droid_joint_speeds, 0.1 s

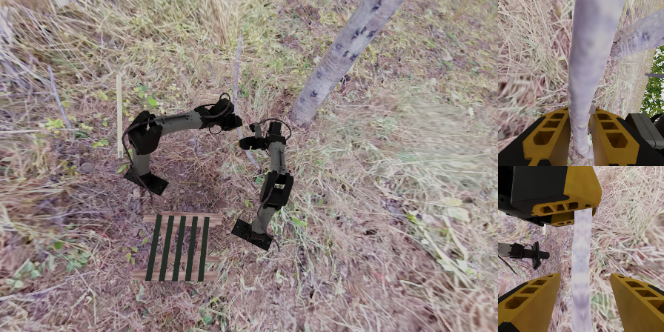R joints 17 122 96 -48 -50 -20, 395 -50 208, -7 78 -62, 68 -41 -60, 67. L joints -29 115 86 -16 12 -68, 459 20 225, 51 -52 -69, 35 -61 71, 20. Camera -3 -129 1100, 31 0 -95, 44 -89 14

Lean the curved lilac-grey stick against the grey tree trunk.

[0.03, 0.02, -0.04, 0.06, 0.00, 0.06, 0.30, 0.00, 0.00, 0.00, 0.00, 0.00, 0.00, 1.00]
